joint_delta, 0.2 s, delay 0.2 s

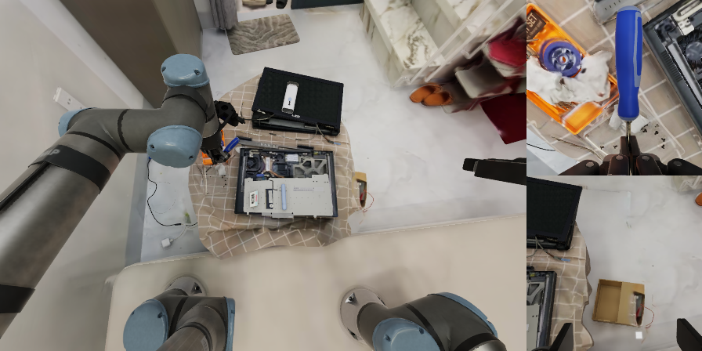R joints -71 -53 -112 -77 81 15, 373 -367 315, 51 0 -86, 1 -100 1, 87. L joints -88 -92 -107 -78 95 34, 456 209 80, -13 8 -99, -54 -84 0, 4. Camera 229 24 628, 31 4 -95, 6 -100 -3

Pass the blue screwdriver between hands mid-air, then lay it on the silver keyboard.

R500500500500500500501 L500503506493500500496
